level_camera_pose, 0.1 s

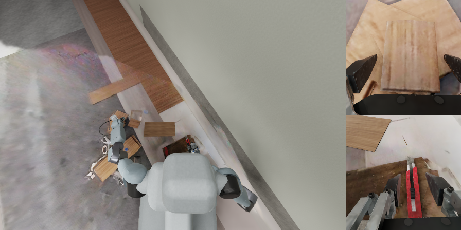R 166 1396 221, -22 70 68, 95 -1 31, 41. L -566 1451 460, -32 87 39, 77 0 63, 98. Camera 1481, 0 94 34, 100 0 0
R542849305478570568595499531041 L358863365468587539577500563098

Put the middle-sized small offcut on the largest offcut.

R542849305478570568595500531041 L360859365468586539577500563099
